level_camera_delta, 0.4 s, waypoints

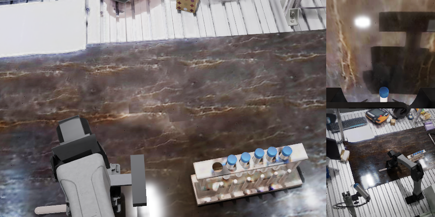R -176 766 228, -4 100 5, 9 6 -99, 42. Camera 805, 0 86 50, 100 0 0

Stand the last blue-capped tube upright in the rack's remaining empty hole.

R503523495494500498499
